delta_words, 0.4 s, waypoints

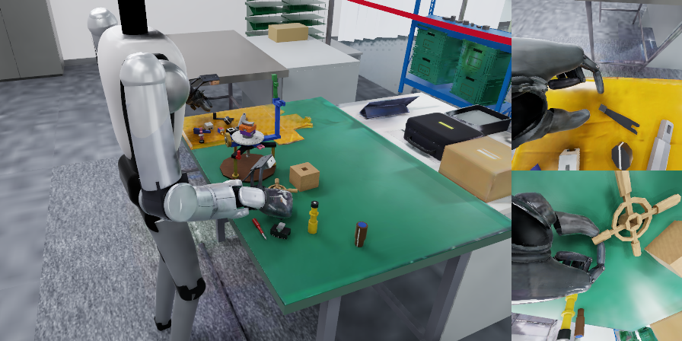R 70 752 1087, 4 77 64, 100 0 -7, 12, tips 61 135 57, 40 126 139, 26 99 68, 2 107 72, -20 113 68. L -209 711 1776, 64 76 -6, -9 0 -100, 35, tips 52 -123 93, 5 -135 149, -8 -97 68, -29 -99 69, -49 -97 67. Camera 768, 0 51 86, 100 0 0

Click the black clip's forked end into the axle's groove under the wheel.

R right 1 up 30 away 5 ccw 2 close 12m500500500r500500500 L right 0 tipaway 0 close 2t500500500i500499500l500500500
